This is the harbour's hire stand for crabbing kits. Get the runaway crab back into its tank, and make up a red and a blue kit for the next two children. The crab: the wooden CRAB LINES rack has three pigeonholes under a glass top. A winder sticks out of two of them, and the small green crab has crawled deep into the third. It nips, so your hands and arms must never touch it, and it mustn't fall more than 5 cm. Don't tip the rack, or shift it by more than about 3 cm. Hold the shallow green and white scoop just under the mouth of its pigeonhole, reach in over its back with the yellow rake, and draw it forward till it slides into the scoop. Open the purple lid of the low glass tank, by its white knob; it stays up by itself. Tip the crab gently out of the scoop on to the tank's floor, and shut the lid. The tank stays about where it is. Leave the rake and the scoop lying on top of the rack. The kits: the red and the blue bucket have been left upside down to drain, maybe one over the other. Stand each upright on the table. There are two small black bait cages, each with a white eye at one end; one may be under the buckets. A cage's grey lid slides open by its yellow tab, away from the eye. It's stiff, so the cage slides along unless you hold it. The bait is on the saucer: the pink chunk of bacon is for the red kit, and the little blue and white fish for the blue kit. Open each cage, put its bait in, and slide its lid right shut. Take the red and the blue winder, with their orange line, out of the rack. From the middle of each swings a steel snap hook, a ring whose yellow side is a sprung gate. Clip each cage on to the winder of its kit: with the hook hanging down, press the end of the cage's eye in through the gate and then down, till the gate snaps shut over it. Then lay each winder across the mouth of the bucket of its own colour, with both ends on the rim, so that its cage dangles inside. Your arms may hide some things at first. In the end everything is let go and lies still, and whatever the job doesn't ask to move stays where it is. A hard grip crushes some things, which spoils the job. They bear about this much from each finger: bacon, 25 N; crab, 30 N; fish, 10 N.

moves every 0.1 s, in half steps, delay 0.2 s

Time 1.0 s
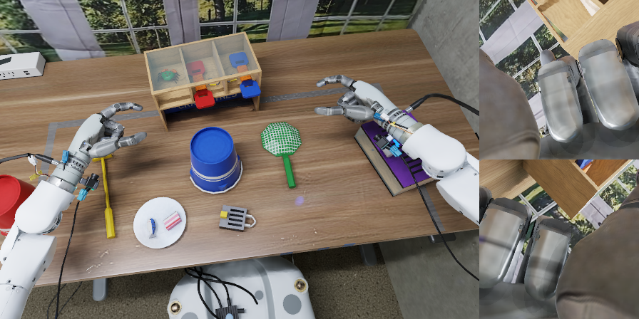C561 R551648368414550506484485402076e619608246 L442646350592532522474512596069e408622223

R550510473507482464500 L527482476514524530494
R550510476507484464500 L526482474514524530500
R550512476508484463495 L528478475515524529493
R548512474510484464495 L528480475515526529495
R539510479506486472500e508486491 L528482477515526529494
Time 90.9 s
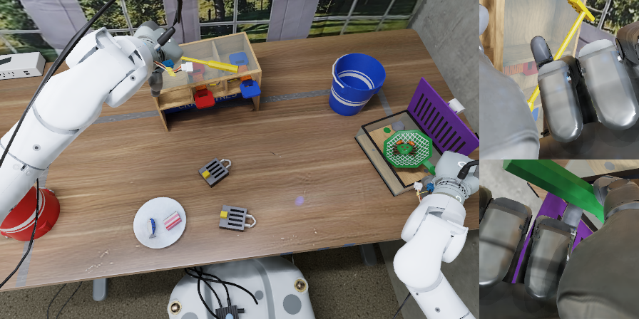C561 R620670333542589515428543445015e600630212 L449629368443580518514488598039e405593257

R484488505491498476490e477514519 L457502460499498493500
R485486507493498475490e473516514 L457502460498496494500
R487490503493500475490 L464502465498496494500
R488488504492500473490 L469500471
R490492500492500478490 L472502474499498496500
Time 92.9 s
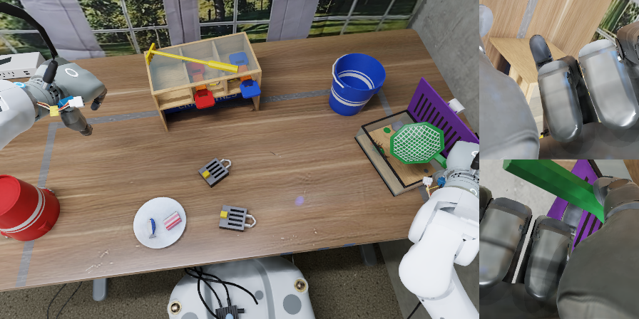C561 R615651329538591515427539444015e600630208 L420628342456589510504491599035e384583224

R493474511509502521490 L489506486
R502482506505502506490 L486504488499498498500
R500494503 L487504487
L484502487499498498500
L492504491e504518489
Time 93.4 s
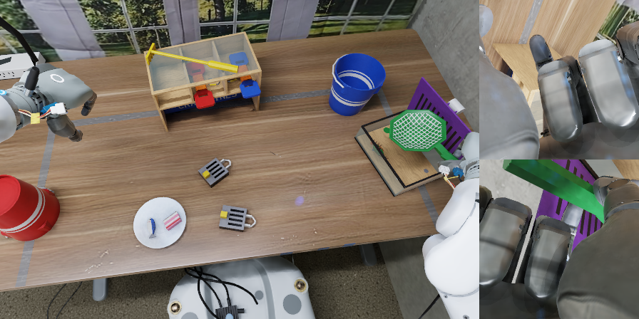C561 R614646330523595520421530447015e599630209 L416628339457590510504491600035e383582219

L494504492e505526491
Re491504495 L492506491499500496500
Re491504495 L486504488
L486502488
L492504493e505518493
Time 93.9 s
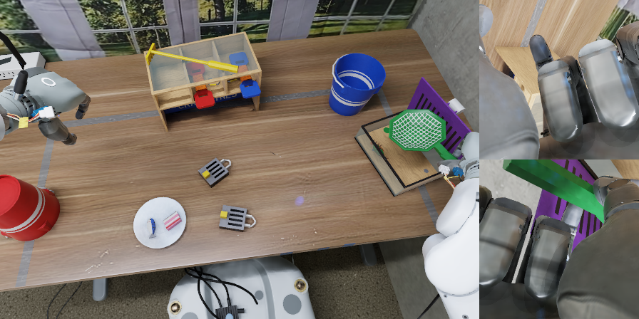C561 R613646330523595520421530447015e599630209 L414628337459591510503491600035e383583217

L499504496e506524501
L502506499
L499504498
L499504498
L499504498
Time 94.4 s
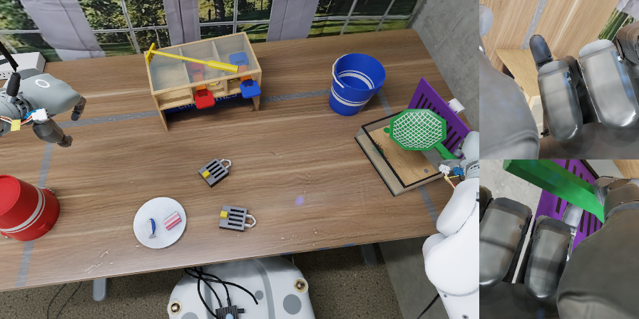C561 R614646331523595520421530447015e598631209 L413627336459591510503491600035e383584215

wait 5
R478494518500492503490 L491504492499498498500
R455486536499484506490 L481508482499498496500
R442480546498480507490 L471508477
R459486533498486504490 L476506483499498498500e505526481
R459486533498486504490 L481508482497498497500e512546486
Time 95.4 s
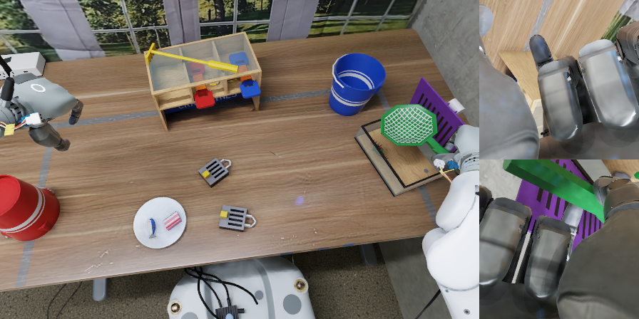C561 R607644336518596521425527440015e599631213 L410629333461591509502491600035e383583212

R449488538498482507490 L482508481499498493500
R441484548498480507490 L471506477499496496500
R462488533498488504490 L479506483e509530485
R459488533498488504490 L480508485500498497500e513540487
R449488538495484507490 L481506482
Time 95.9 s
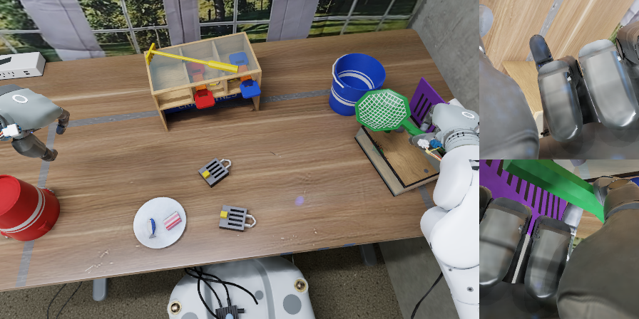C561 R596640345511597521432523430015e600631222 L405631328462592506501493600035e384587207

R439484546496480508490 L472506478499498496500
R462486533498486504490 L482504484
R462490533498488504490 L480506485499498496500e508524488
R452492539497484505490 L479506481e510528484
R441488548498480507490e507484553 L472508478499496496500
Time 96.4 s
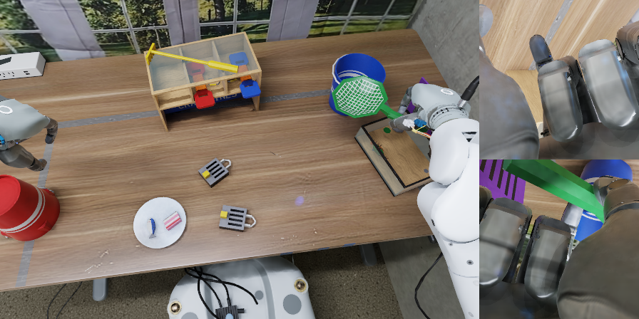C561 R585638353503598520441518422015e600630233 L400632324465593506500494600035e385591203

R462490533498488504490e513484538 L480504485
R464492532498490504490 L480506485499498496500
R449496538497486505490 L478508479
R441494548497482505490 L472508478499498496500
R459496533498488504490 L482504484
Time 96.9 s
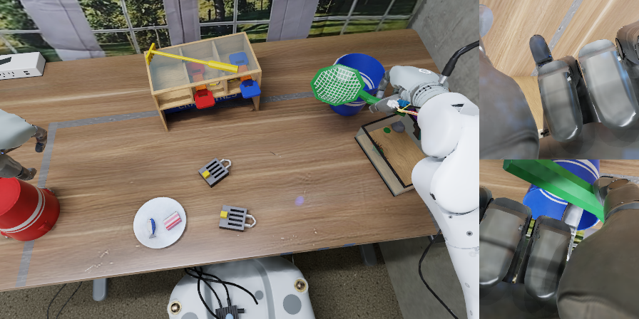C561 R572635363496598518451513414015e600627243 L395634319468594504498495600035e387595200

R459500533498490504490e502484534 L483504485500498497500
R449504538498488504490e498482542 L481506482499498496500
R442504546498486504490 L474508477499498496500
R459504533498490504490 L480504485
R459504533498490504490 L486504488500498497500
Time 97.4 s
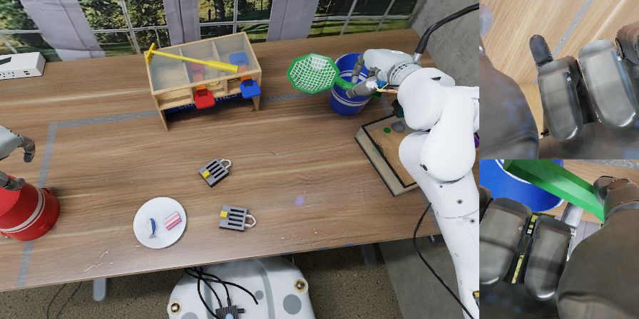C561 R560635372490598516461511409015e598624253 L389636315470595503496496600035e388596196

R450506540498490504490 L486504488
R438508544497488505490e480482549 L483504485501498494500
R455506531497490503490e490482536 L488502492
R459506533498490501490 L488502492
R450508540498488504490 L487502487
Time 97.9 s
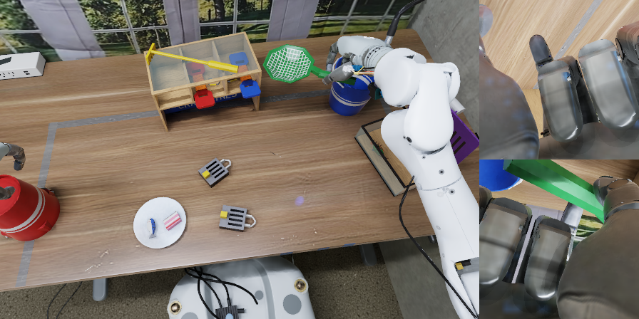C561 R548635381485598513468508405015e593622262 L385637311472596502495496600035e388597194

R439510546497486505490 L483504485500498497500
R461506531497492503490 L487504490
R461504531497492503490 L488504492499498496500
R449508538498488504490 L487504490
R439508546497486505490 L482504487
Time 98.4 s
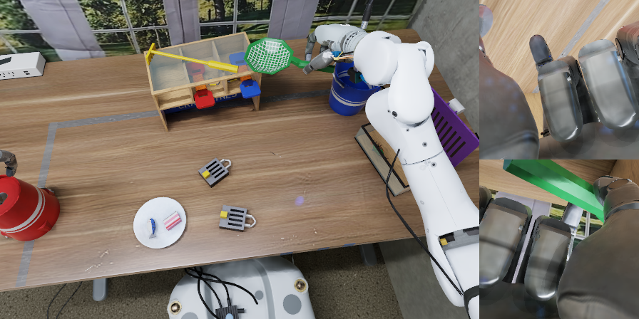C561 R538636390481598511477506403015e587618271 L382638309474597502494497600035e389597192

R459508533497492503490 L488500492
R459504533497492503490 L487502490500498497500
R449508538498488504490 L486504488
R441508545497486505490 L483506485499498496500
R461506531497492503490 L490502490
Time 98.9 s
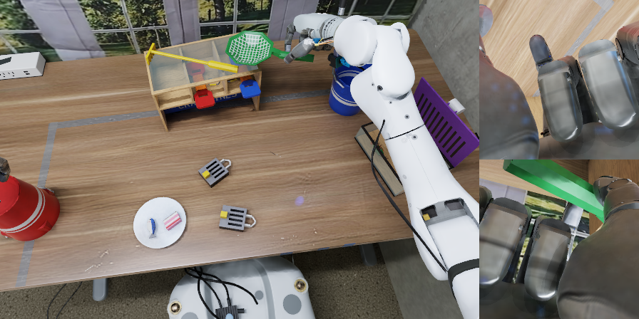C561 R525637400476597507487504401015e580613280 L379639305476597501493497600035e389597191

R462506533497492503490 L487502490
R452508539498490504490 L484504487500500497500
R441510545497488505490 L480504485
R449514541495488504490 L478506482499498496500
R456518538497490503490 L475506479499498496500
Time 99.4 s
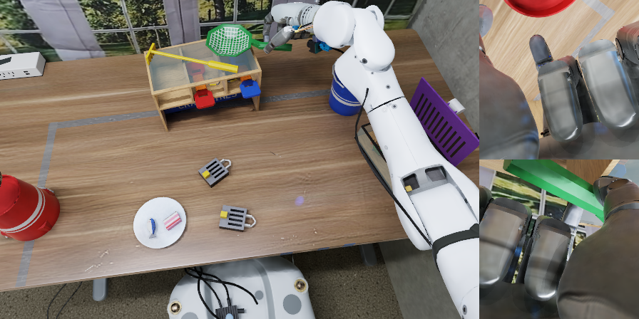C561 R512639410472596504496503400015e571604289 L375641302478597500493498600035e389597190

R478526523 L477508480499498496500
R491530508 L480508485
R500536500 L484508487500498497500
R499536498 L483508485500498497500
R500522497497498500531 L483508485500498497500
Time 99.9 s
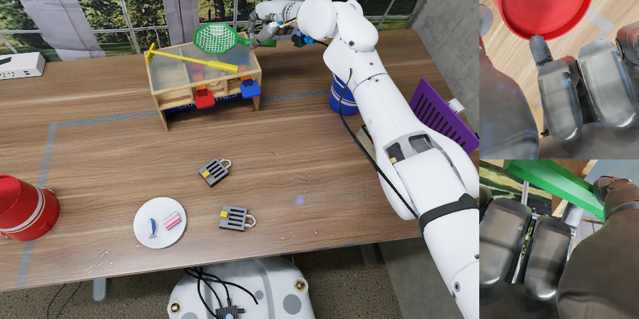C561 R506644415471596502500502400015e563594295 L370643297480598499491499600035e389597189

R502510499497498500531 L482510487499498496500
R502504499497500500523 L488512492
R500506497500500500505 L493512498
R499506496 L498514501
R502508496 L500514500
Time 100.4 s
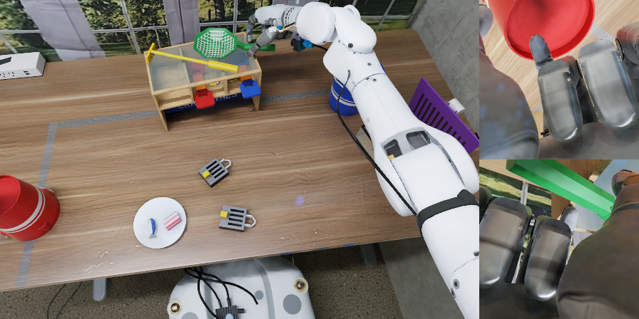C561 R506646415470596501501502400041e562593296 L366646294482598498490501600035e390597188

R504486499 L501514502
R503466500 L503510503
R498458501 L504508505
R498472501 L504504505
R498478501 L501502504
